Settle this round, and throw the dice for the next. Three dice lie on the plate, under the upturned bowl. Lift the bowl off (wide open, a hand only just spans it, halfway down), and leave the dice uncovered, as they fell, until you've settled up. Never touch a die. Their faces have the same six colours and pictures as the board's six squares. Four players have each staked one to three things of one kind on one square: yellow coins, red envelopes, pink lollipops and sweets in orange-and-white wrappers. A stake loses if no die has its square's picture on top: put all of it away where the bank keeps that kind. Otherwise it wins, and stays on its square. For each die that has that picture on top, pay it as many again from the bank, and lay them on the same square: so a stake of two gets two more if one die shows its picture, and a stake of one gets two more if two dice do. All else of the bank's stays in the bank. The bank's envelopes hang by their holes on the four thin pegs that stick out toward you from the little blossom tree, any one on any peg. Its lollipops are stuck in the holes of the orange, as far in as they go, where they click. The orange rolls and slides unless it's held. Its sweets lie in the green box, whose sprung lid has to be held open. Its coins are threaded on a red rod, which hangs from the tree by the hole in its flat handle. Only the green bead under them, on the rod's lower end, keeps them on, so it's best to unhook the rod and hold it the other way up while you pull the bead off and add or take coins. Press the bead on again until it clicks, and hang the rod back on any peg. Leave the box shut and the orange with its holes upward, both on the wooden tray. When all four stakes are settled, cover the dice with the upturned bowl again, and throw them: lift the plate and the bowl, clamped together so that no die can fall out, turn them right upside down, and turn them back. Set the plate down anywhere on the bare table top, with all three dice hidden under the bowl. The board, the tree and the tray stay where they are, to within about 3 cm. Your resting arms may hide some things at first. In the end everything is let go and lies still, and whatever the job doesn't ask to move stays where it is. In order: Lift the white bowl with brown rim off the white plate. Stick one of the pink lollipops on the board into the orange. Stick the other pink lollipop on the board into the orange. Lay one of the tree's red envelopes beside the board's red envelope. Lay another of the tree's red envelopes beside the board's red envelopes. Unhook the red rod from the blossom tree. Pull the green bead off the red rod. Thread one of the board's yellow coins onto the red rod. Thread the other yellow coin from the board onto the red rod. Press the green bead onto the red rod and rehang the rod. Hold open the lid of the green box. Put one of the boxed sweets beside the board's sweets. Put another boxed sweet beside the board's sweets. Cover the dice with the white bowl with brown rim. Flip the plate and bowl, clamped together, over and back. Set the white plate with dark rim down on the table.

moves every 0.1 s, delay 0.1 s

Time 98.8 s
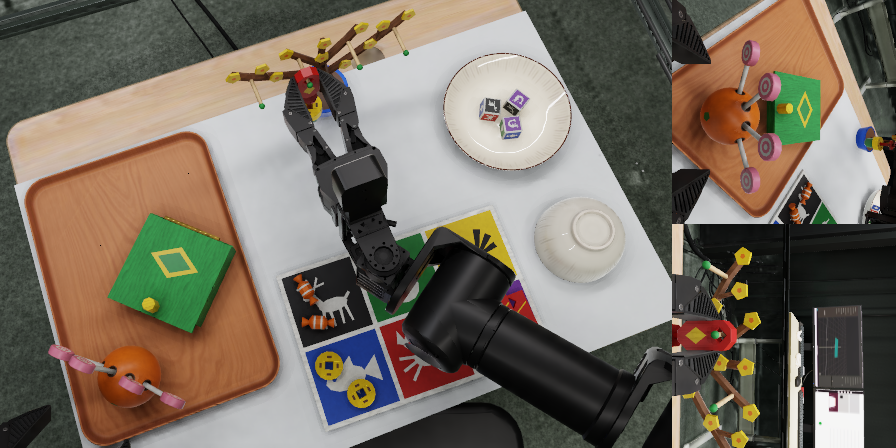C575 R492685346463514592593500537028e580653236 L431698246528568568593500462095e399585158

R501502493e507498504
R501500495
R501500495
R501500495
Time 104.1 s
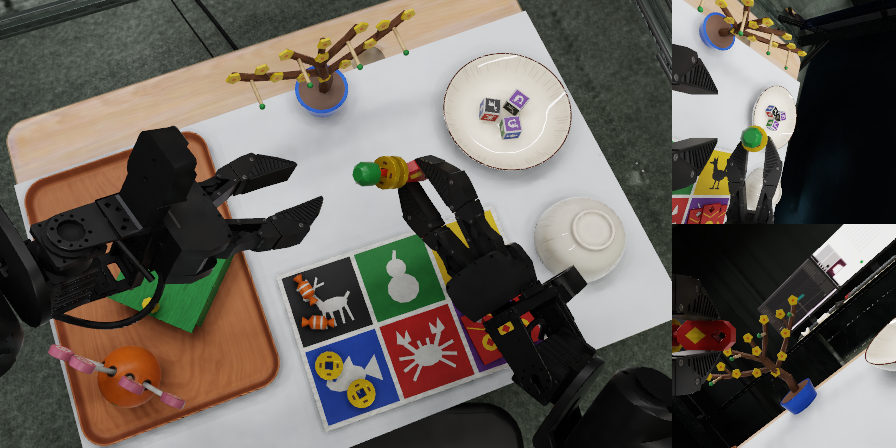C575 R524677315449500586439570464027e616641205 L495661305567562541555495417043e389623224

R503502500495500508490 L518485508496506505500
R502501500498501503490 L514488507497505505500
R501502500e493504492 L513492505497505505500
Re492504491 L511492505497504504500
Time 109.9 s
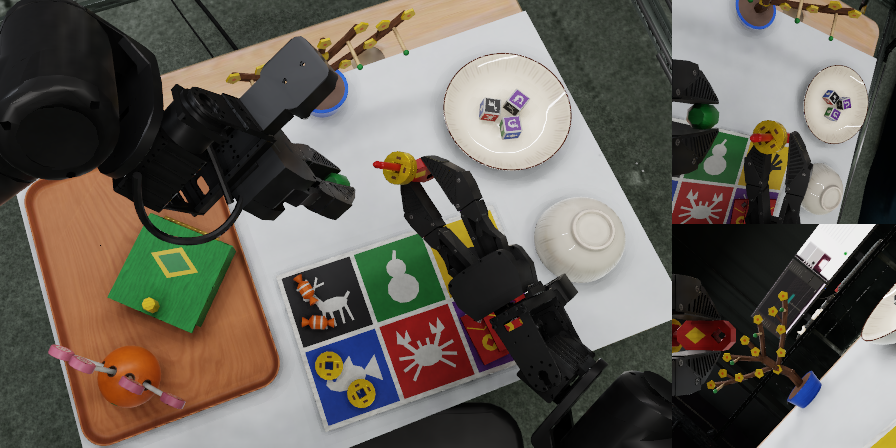C575 R525677315449500586434564461028e612643199 L501672307542589517556490418024e406616262

L491527499495495509490e508493510
L491527498495495509490e508491511
L487531500494493512490
L490527498494495510490
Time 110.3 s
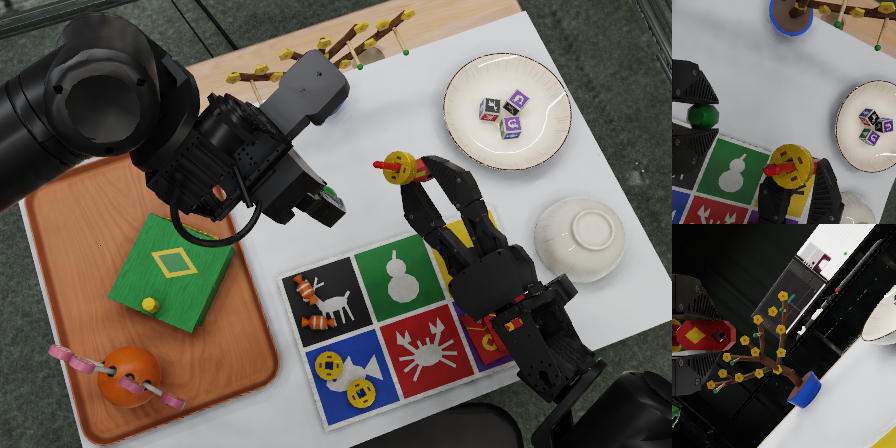C575 R525677315450500586434564461028e612643199 L497686307525596512566492425024e411615267

L490527500495494509490
L488532501495493511490
L491527498495495509490e514497510
L491526499495495509490e514497509
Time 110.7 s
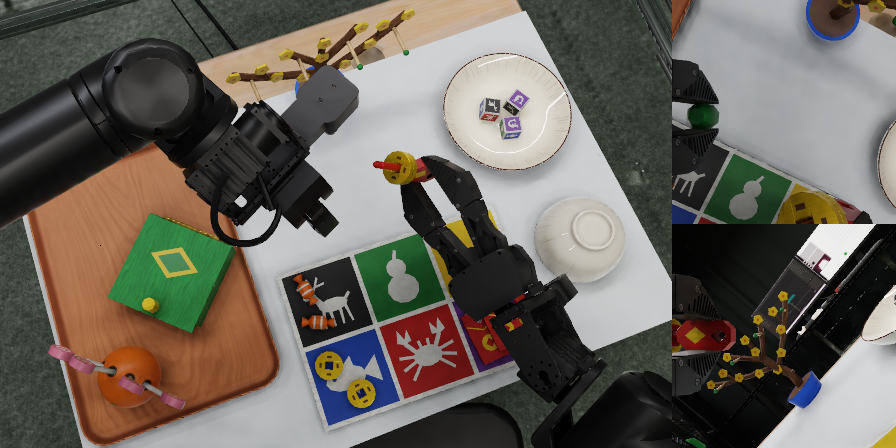C575 R525677315450500586434564461028e612643199 L493697306512599505572495431024e417616270

L489529501496494510490
L492526499496495507490
L495521499498497504490
L497519499
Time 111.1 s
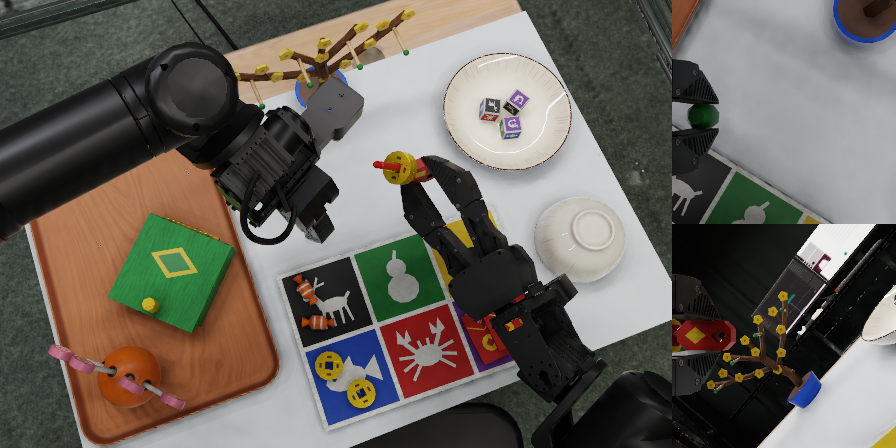C575 R525677315449500586434564461028e612643199 L490705306502600502576499435024e422617273

L498518497498499501490
L498515498
L498509499
L499507499e502497502
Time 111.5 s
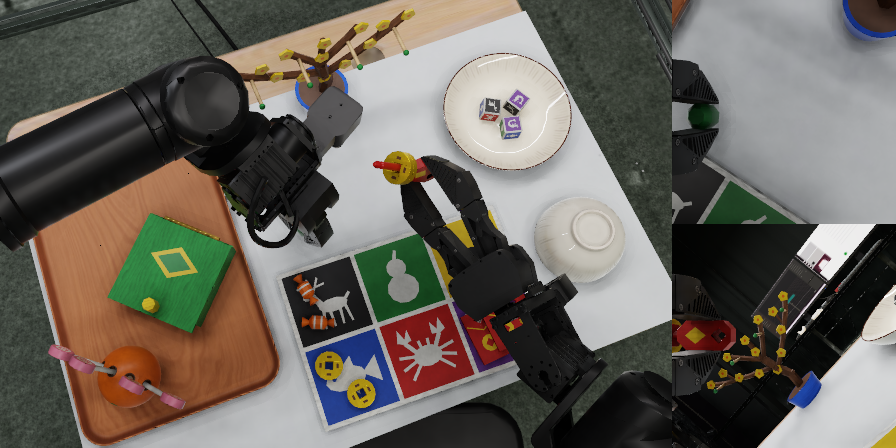C575 R525677315449500586434564461028e612643199 L490712306501600500577499436024e424619273

L499508500e502497503
L498508501
L499508500
L500506499
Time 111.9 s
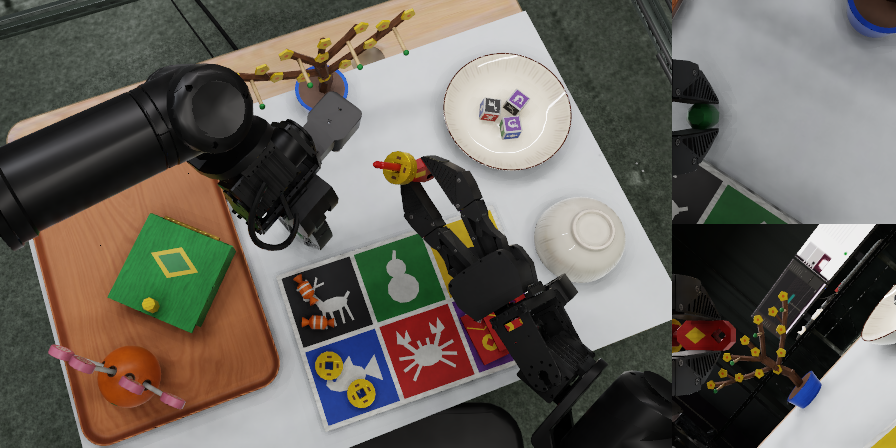C575 R525677315450500586434564461028e612643199 L490715306501600500577499436024e424619273

L499506499
L499506499
L499504499
L499502499
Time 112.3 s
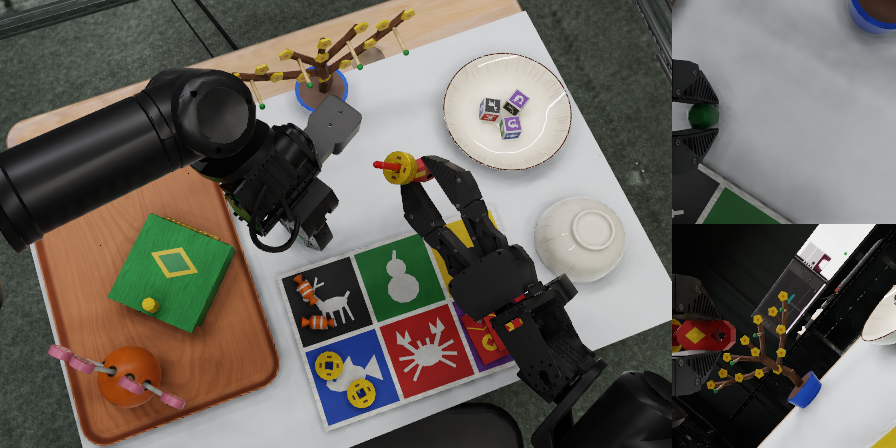C575 R525677315450500586434564461028e612643199 L490716306501600500577499436024e425620273

hold
hold
L499501500500500501525
L499501500500500501525
L500500499500500500522
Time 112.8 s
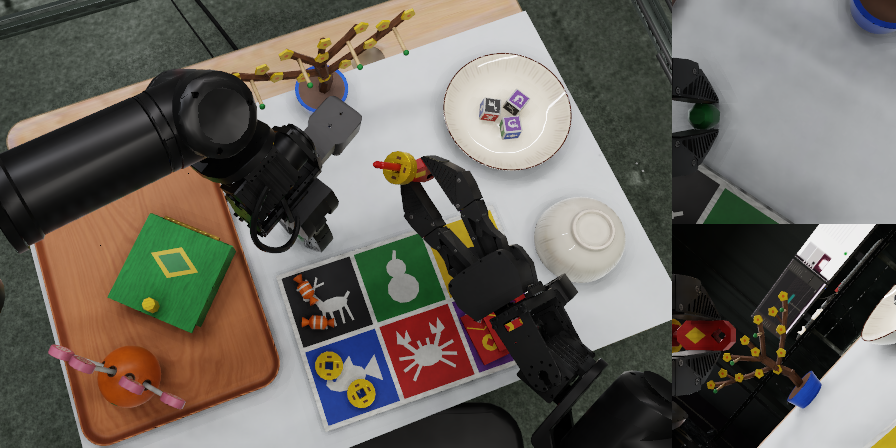C575 R525677315450500586434564461028e612643199 L490717306500600500577500436040e425620273

L500500500500500500509
hold
hold
hold
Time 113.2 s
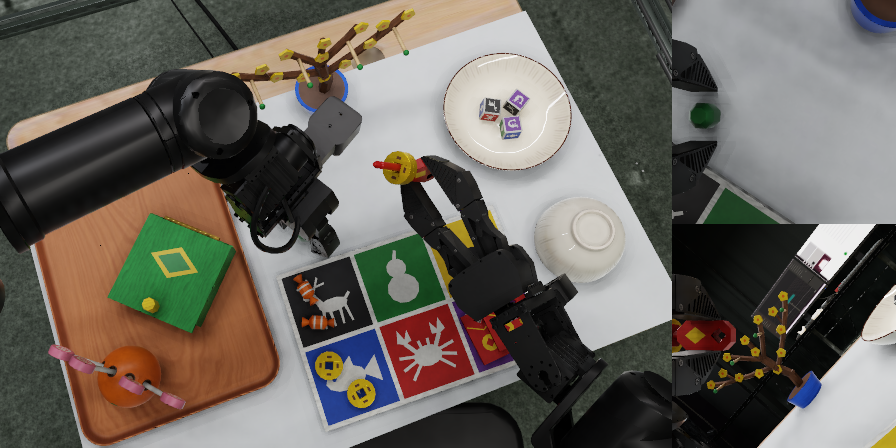C575 R525677315450500586434564461028e612643199 L490717306500600500577500436048e425619273

hold
L500492500
L500485500
L501471494501504500500
L502461487501507500500
L506461476501513499500
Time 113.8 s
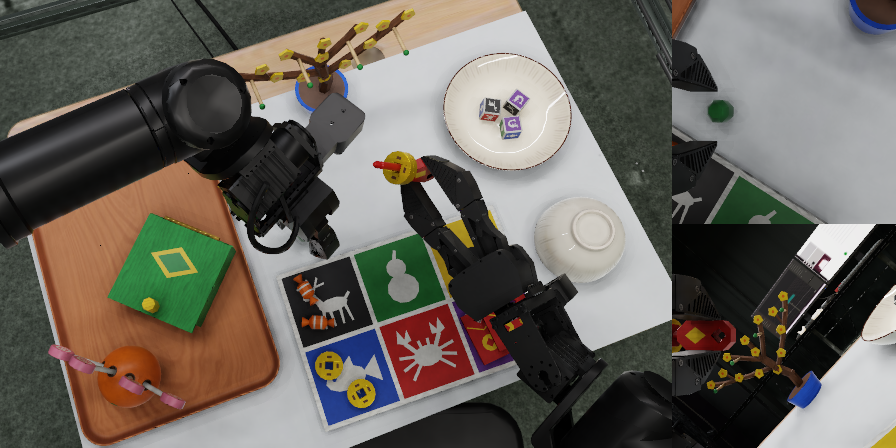C575 R525677315450500586434564461028e612643199 L490706302500600500574500433048e422616273

L507465467501516500500
L507478462500515500500
L506490465500514500500
L504496465500512500500
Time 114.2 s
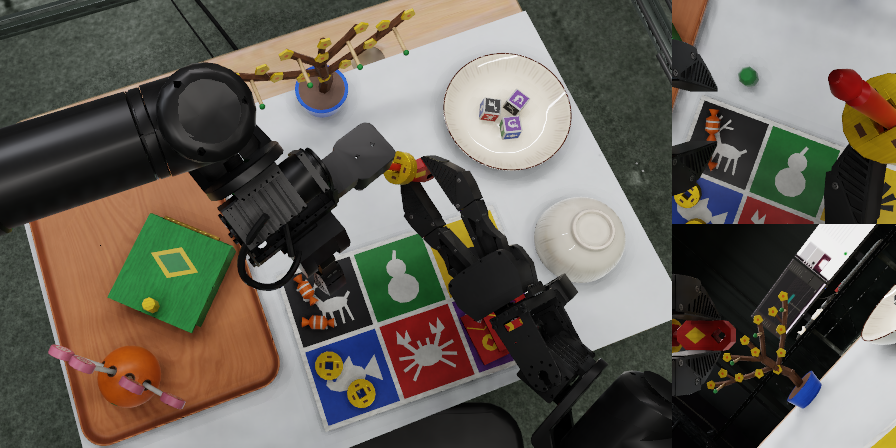C575 R525677315450500586434564461028e612643199 L493696288500600500558500419048e420613274

L506500465500512500500
L506504464499512500500e503499502
L506505464499512500500e505499503
L505508471501511500500
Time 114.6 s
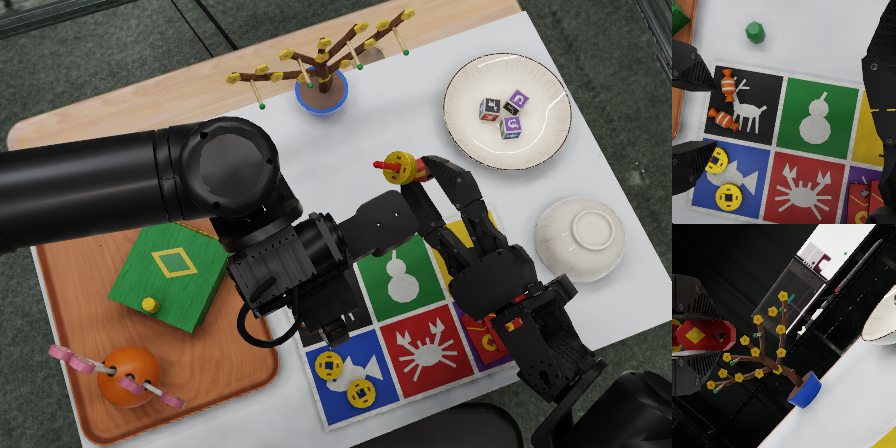C575 R525677315450500586434564461028e612643199 L496697274500600500544500410048e421614274

L504512477500509500500
L503512480499507500500
L502510485500506500500
L502508487499505500500
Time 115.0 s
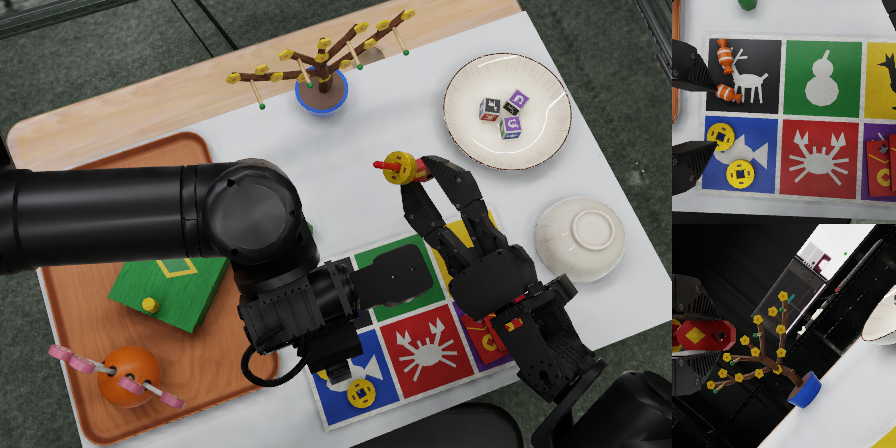C575 R525677315450500586434564461028e612643199 L498702267500600501534501406048e423616274

L502505490499503500500e503497503
L501505493500503500500e502494504
L500504495501503500500
L501504494500502500500
